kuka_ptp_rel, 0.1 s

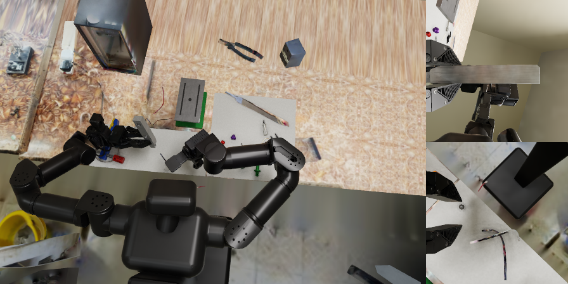R joints -95 -37 84 -142 -13 59 83, 277 -24 80, -5 11 -99, 70 71 4, 37. L joints -58 86 -88 -117 94 -22 -68, 320 150 190, -2 -96 27, -96 9 28, 26. Camera -20 -146 1445, 28 3 -96, 13 -99 0

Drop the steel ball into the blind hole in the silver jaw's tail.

R: PTP_REL {A1 -0.48, A2 0.36, A3 0.66, A4 0.01, A5 0.27, A6 0.04, A7 0.33}
R: GRIP(37.4)
L: GRIP(0.0)
